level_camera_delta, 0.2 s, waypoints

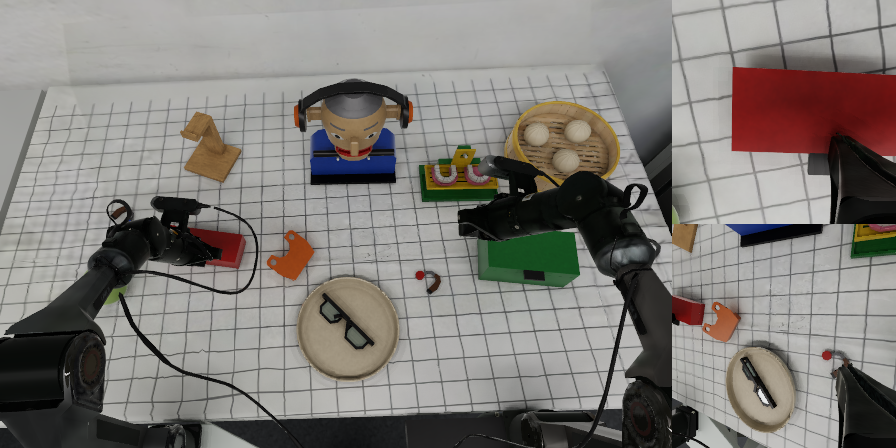R 198 677 319, -47 85 24, 88 46 9, 0. L -296 805 332, 5 96 28, 99 -1 -14, 0. Camera 857, -3 90 44, 100 3 0

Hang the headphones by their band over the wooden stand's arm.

R500500500 L498446503508502504521
